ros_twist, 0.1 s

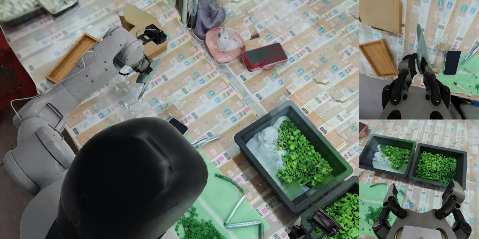R 454 -259 239, 81 8 -58, 12 -99 3, 121. L 438 483 178, 32 11 -94, 13 -99 -7, 9. Camera 13 -204 1451, 28 33 -90, 77 -64 0

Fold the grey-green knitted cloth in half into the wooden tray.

right_twist: {linear: {x: 0.000, y: 0.000, z: 0.000}, angular: {x: 0.00, y: 0.00, z: 0.00}}
right_gripper: {position: 0.121}
left_twist: {linear: {x: -0.124, y: 0.116, z: 0.006}, angular: {x: 0.07, y: 0.07, z: -0.01}}
left_gripper: {position: 0.000}
